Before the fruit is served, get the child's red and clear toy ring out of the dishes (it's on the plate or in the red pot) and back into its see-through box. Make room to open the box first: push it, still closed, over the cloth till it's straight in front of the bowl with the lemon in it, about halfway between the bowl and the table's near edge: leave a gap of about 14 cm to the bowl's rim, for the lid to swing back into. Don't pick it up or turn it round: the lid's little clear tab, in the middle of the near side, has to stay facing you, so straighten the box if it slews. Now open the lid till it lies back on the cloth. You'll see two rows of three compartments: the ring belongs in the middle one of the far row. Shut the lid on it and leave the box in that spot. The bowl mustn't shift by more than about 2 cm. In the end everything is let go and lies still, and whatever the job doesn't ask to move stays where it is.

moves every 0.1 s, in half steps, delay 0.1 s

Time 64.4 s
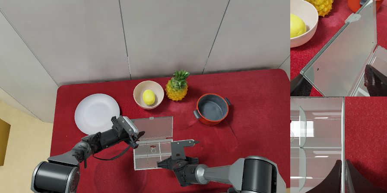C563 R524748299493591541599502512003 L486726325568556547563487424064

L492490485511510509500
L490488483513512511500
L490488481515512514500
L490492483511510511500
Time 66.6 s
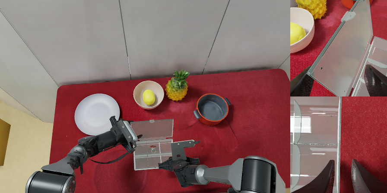C563 R526749298495592540599499514023 L485723321568557547556501417063

R499432508501506508505 L502496482513510509500
R517440510501498508507 L502498484513510509500
R539448514503490508506 L504498480513510509500
R549454515503488508500 L506498481513510509500
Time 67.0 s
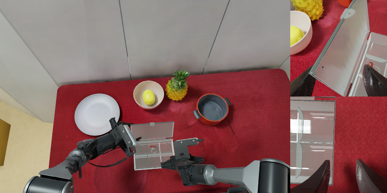C563 R529740298494592540599499517033 L484722318568557547552509415060

R557456514501486508507 L504498480515512510500
R559456514501484508507 L502500480515512510500
R553458514501484510500 L502500480513512507500
R555458514501484510506 L499508474515516508500
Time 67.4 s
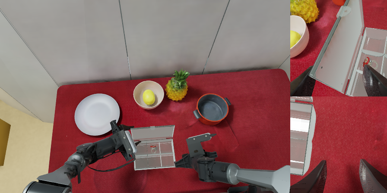C563 R541735299491592538596498527041 L484722315568557547545519413060

R559456514503482510506 L496516465517522508500
R553456514503482510500 L496516463515524508500
R555456514503482508507 L498522466515524508505
R559456514503482508507 L500530464515524506505
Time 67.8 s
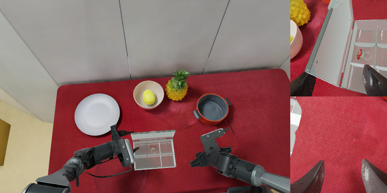C563 R553730300486592536593500537048 L483725309570557544534528410061

R559458514505484507500 L502534464515524506500
R561458514505482507506 L501536468512518505500
R565454515505480507506 L499534474508512503500
R561454516507480507500 L496532479506508501500
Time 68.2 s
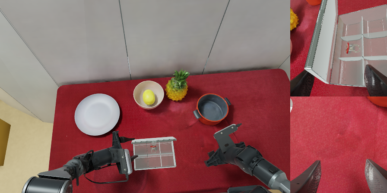C563 R565726300482593532588501547057 L482730303573557539521536409064

R532460517509486507500 L492536479
R510468519510496505500 L488538477
R502474520510504505500 L482530482
R502476522510508505500 L475520489
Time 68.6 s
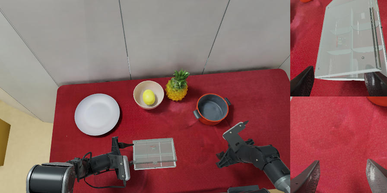C563 R570723299477593528583503556059 L480736299573557538518538409064

R502476522512508503500 L470510495500496496500
R500476522512506503500 L468504497
R500480518510506503500 L469480505503490494500
R501488512506504503500 L470464513503484492500
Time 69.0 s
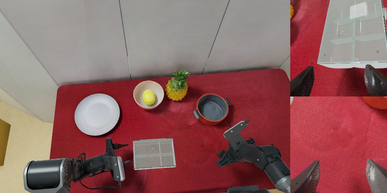C563 R570721301477592531584503555059 L474737300572556542522539410064

R501494508 L476460514503482492500
R499496506 L480462516501482492506
R500498504 L487466513501484492506
L489472513501486494500
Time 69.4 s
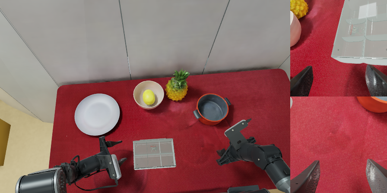C563 R571720302477592533584502554059 L470731302569553550532540414068

L489478509500490496500
L491484507498492496500
L491486507498492498500
L491488507500492498500
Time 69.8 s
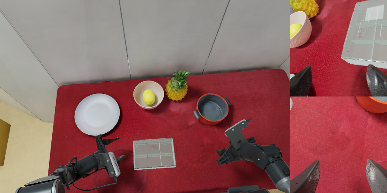C563 R571720302476591533585503553059 L468727304567550554538540416069

L491488509500492498500
L491488509500492498500
L493492505498494500500
L496498504
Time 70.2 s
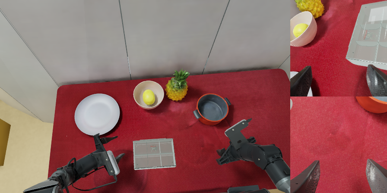C563 R571720302476591533585503553059 L467725305566549557541540418069

L496502502
hold
hold
hold
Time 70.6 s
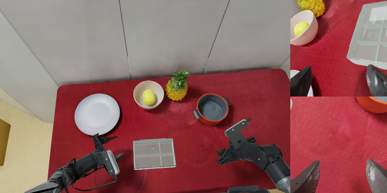C563 R571720302476591533585503553059 L467724305565549557542539418069

hold
hold
hold
hold
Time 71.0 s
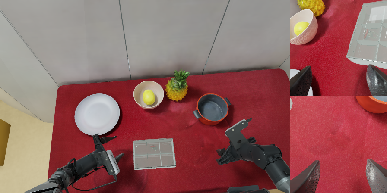C563 R571720302476591533585503553059 L467725305565550557542539418069

hold
hold
hold
hold
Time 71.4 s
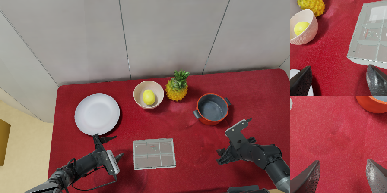C563 R571720302476591533585503553059 L467725305565550557542539418069

hold
hold
hold
hold
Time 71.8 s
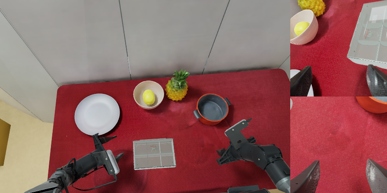C563 R571720302476591533585503553059 L467725305565550558542539418069

hold
hold
hold
hold
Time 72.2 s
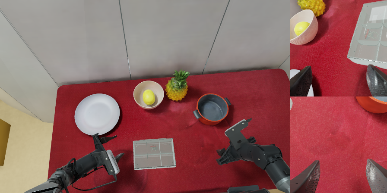C563 R571720302476591533585503553059 L467724305565550558542539418069

done
